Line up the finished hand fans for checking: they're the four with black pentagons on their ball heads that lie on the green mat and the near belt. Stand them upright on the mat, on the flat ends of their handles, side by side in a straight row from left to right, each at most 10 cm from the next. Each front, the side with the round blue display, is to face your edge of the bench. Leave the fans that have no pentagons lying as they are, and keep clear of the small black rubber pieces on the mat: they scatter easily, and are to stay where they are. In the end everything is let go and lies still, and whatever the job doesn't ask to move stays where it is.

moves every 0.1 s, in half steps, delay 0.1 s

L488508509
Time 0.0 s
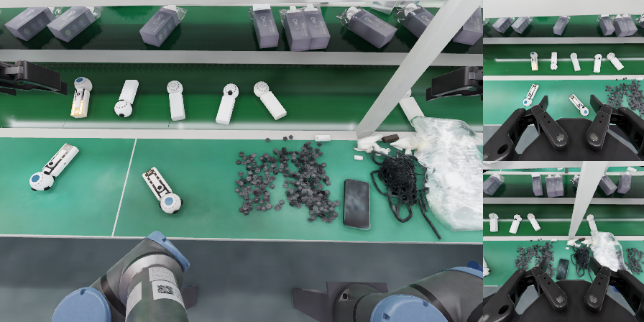C564 R592587324502589546600499498088 L409586327501588548600499499087

L456532530498506501500
L409570557498512501500
L364614575497518499500
L333652578497520499500
L315686566499524498500
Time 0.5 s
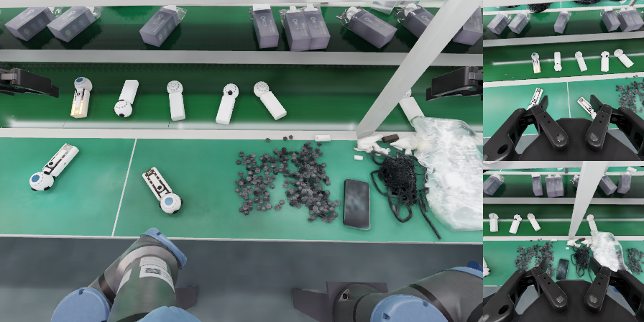C564 R592587324502589546600499498088 L392600337505589546600499491087

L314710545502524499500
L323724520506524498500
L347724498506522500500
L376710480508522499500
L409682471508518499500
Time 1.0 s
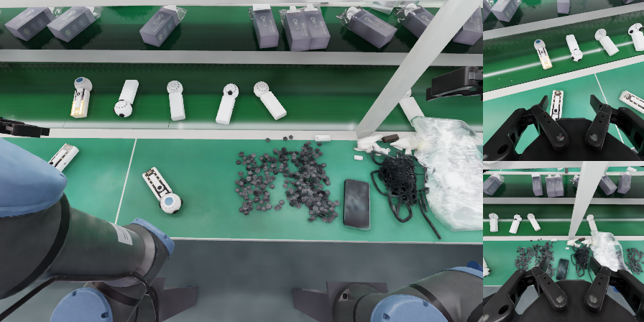C564 R592587324502589546600499498088 L353647344514587547596499473087

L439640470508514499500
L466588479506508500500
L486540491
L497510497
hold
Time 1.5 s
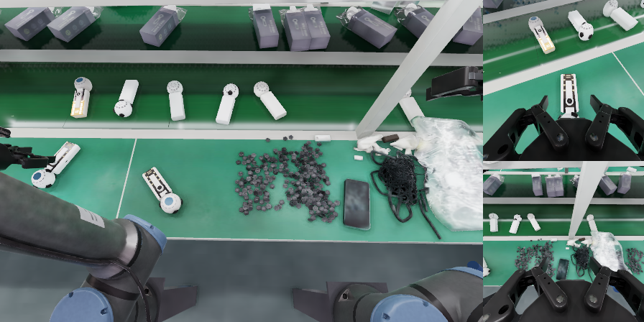C564 R592587324502589546600499498088 L342671339518585550594500465087

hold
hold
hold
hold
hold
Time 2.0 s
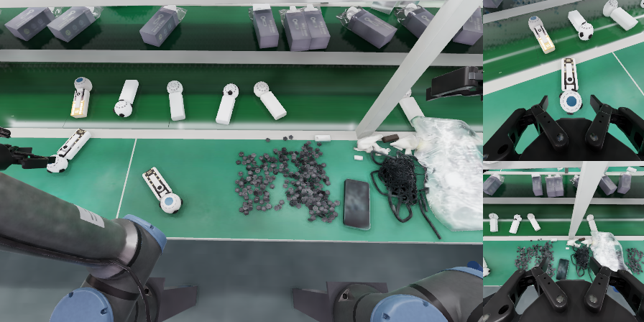C564 R592587324502589546600499498088 L342671339518585550594500465087

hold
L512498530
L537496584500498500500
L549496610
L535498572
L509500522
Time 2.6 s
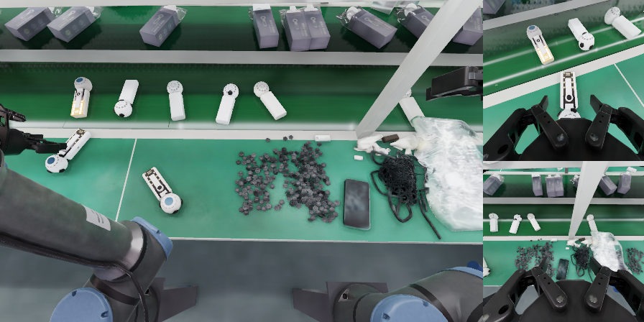C564 R592587324502589546600499498088 L348670352518585550594500466087

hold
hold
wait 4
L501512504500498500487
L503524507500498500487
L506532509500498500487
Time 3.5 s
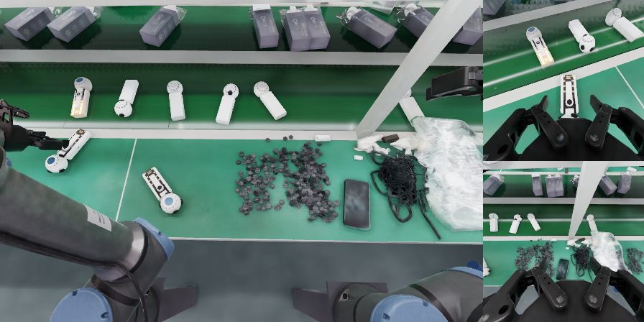C564 R592587324502589546600499498088 L348671354518585550594500467082

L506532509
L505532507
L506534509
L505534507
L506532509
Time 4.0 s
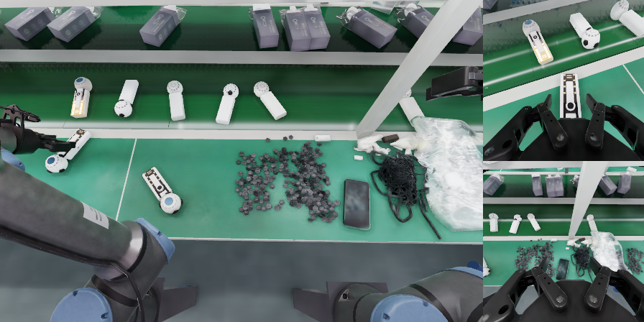C564 R592587324502589546600499498088 L349679355517585550594500467074

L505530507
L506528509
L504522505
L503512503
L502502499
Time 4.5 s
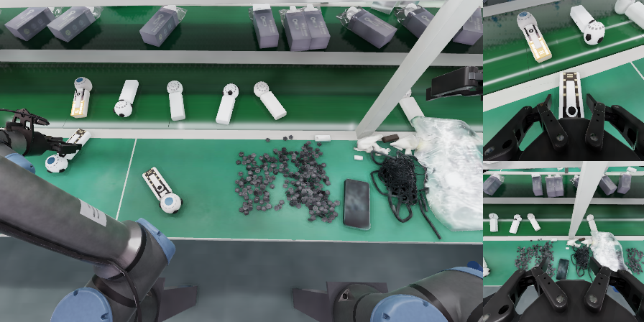C564 R592587324502589546600499498088 L349684357517585550594500467074

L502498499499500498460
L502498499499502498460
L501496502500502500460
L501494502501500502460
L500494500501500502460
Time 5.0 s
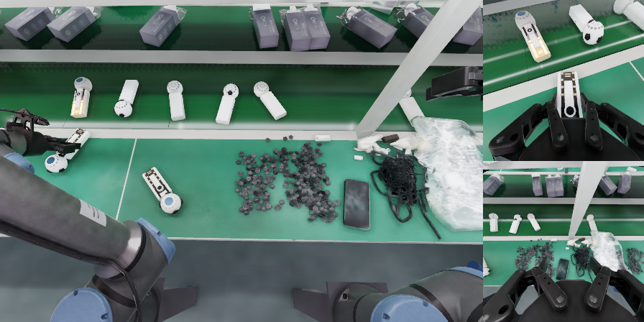C564 R592587324502589546600499498088 L350685357518585549594499466050

L500496500500500500460
L500494500500500500460
L499492503
L500480500
L500472500
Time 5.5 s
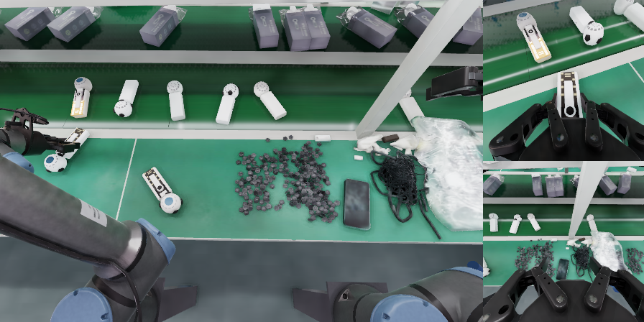C564 R592587324502589546600499498088 L350684357518585549594499467050

L498462501
L499464503
L498464501
L498466501
L498478501
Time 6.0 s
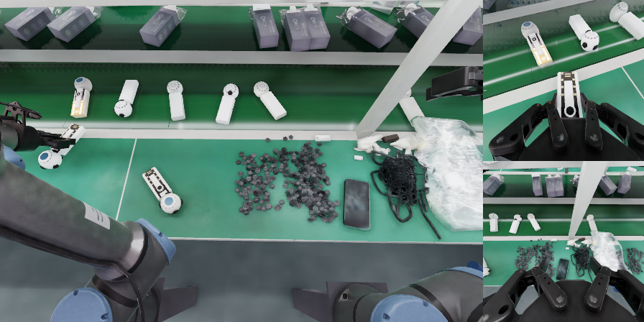C564 R592587324502589546600499498088 L350677357518585549594499467050

L498488501
hold
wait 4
L500498494499494496490
L499496486499488492490
L497496475497480486490
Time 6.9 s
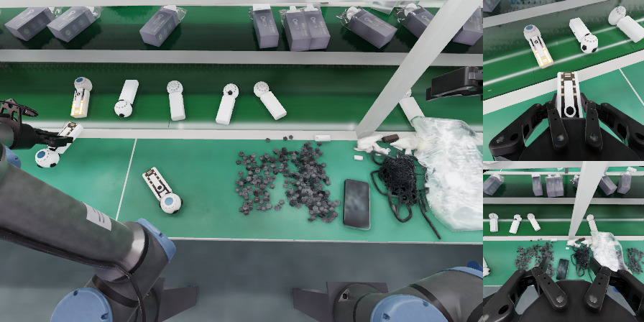C564 R592587324502589546600499498088 L349674356518585550595499469050

L498494468497474482490
L498494462496466478490
L500492455494460474490
L500492451493456471490
L502490445493452466490
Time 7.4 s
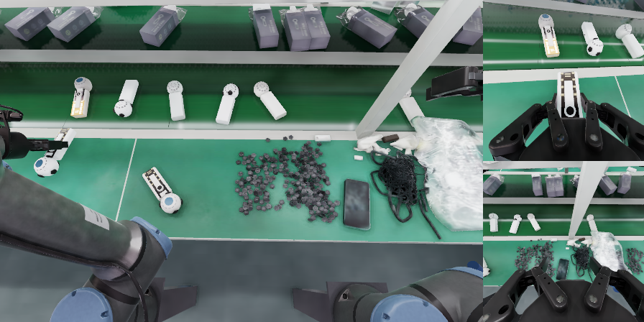C564 R592587324502589546600499498088 L349673348519584551598483492050

L503488441494448464490
L506488438494444462490
L508488439492440458490
L510490438493436455490
L513490439493434454490
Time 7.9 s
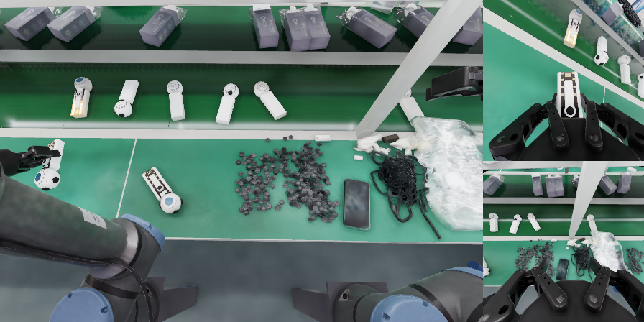C564 R592587324502589546600499498088 L349670335520581555583456534050

L515490438494432451490
L516490442493432449490
L517490444494430446490
L520492447494430446490
L522492451496430446490
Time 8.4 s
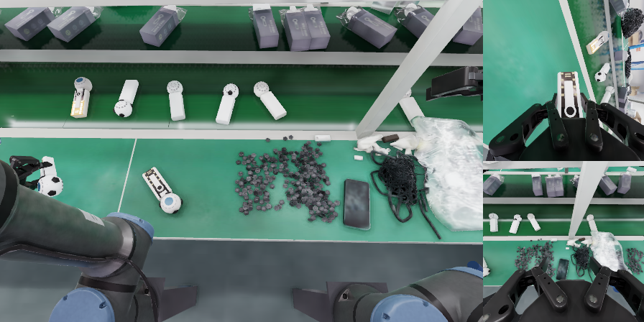C564 R592587324502589546600499498088 L352667321520576562531435570050

L523494454498430445490
L523494459498432445490
L521496462500432444490
L521498466500436444490
L521500470502436445490
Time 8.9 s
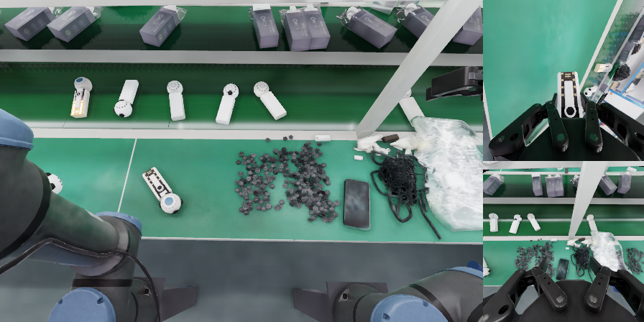C564 R592587324502589546600499498088 L357666311515570570463438570050

L520500475500440446490
L517500478504442449490
L516502481504448451490
L515504483505450453490
L512504487504454455490
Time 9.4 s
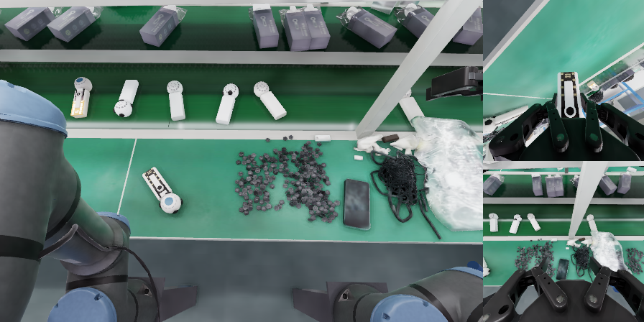C564 R592587324502589546600499498088 L361666306508563577417462540050

L511504489506458459490
L510504492506464466490
L509504494505468468490
L507502495504472473490
L505502496504478477490
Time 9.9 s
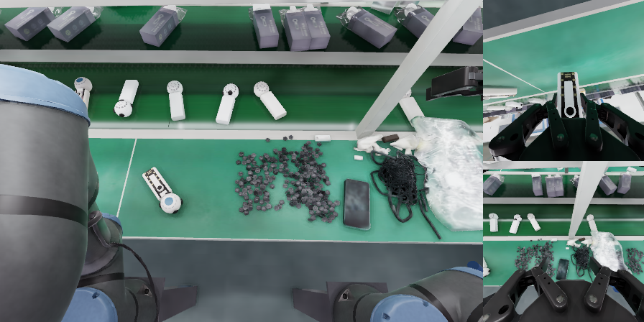C564 R592587324502589546600499498088 L363667304502559581401488512050

L504502499505484485490
L503502501503492490490
L503502501500496496490
hold
hold
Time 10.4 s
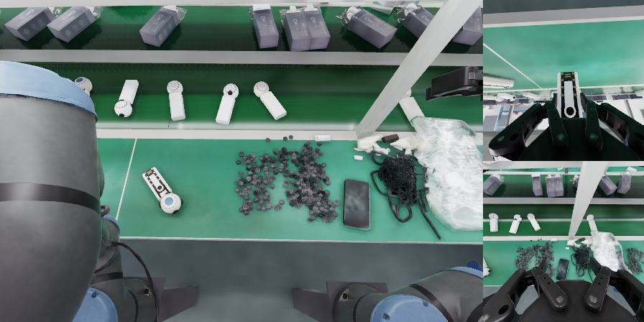C564 R592587324502589546600499498088 L363667303500557582400497502050

hold
hold
L503514501
L502524499
L502528499
L500520500
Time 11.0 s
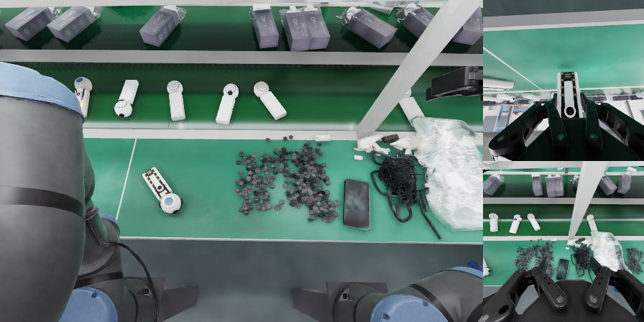C564 R592587324502589546600499498088 L363669303500558582400498502050

L500514500
L500510500
L500508500
L500504500500500500524
L500502500500500500524
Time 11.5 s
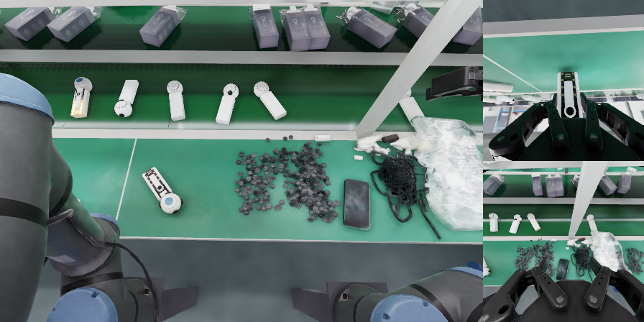C564 R592587324502589546600499498088 L363672303500558582400498502050

L500502500500500500524
L500502500500500500519
L500500500500500500507
hold
L500492489
